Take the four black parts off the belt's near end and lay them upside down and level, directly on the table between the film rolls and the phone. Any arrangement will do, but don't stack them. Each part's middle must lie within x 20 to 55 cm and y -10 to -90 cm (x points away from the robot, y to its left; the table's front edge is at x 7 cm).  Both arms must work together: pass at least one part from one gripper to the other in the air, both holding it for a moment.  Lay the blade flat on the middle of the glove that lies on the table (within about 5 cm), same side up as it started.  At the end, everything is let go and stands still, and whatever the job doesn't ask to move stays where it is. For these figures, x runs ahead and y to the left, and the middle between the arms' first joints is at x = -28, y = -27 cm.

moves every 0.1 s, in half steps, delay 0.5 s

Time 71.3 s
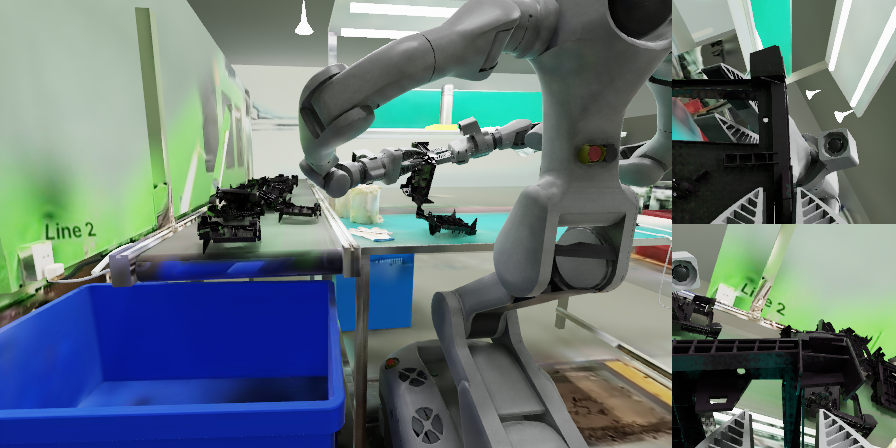C511 R564503541404527508497462592038e694509470 L565497514581484556509409460017e495469395

R500506498500500498485
R500506498
R500506498
R500506498 L500500500500500500527
R500504498 L500498500500500500527
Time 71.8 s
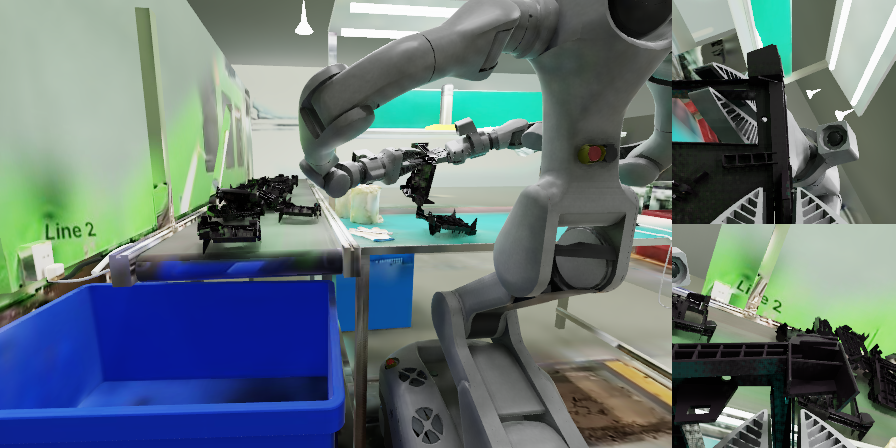C511 R563503542404527509498462592016e692509471 L565497514581484556510409460017e495469395

L496500498500500500521
R501498504 L493504493
R505498507 L484510486
R511496509 L476516479
R522490515502498498490 L467520478498498504500
R530484516504496497490 L459522477497498506500
R542474519509494493490 L456526482495498507500
R552470521511490489490 L453528492497498512500
